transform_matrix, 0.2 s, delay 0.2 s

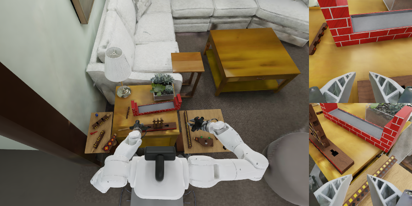R 420 -271 150, 49 55 -68, 74 -67 -1, 31. L 445 149 65, 71 -4 -70, -2 -100 3, 22. Camera -98 8 1389, 50 1 -87, 0 -100 -1
right matrix: 0.461 0.743 0.486 0.420 0.503 -0.669 0.547 -0.271 0.731 -0.008 -0.682 0.150; gripper: 0.031
left matrix: 0.705 -0.022 0.709 0.445 0.007 -0.999 -0.038 0.149 0.709 0.032 -0.705 0.065; gripper: 0.022

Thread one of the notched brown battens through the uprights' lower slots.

right matrix: 0.461 0.743 0.486 0.420 0.503 -0.669 0.547 -0.271 0.731 -0.008 -0.682 0.151; gripper: 0.030
left matrix: 0.700 -0.054 0.712 0.468 -0.029 -0.998 -0.047 0.198 0.713 0.013 -0.701 0.057; gripper: 0.021
